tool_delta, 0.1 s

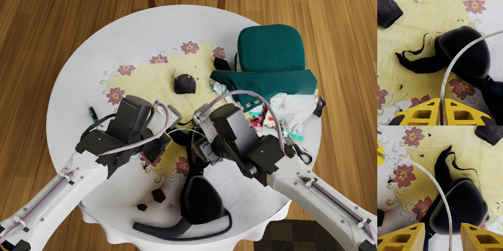R 49 720 316, -41 78 48, 76 1 65, 31. L -57 725 328, 46 77 44, 70 -1 -71, 3. Camera 904, 1 90 45, 100 -1 0

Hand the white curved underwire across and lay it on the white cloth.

R497505502498499502493 L500500500500500500497
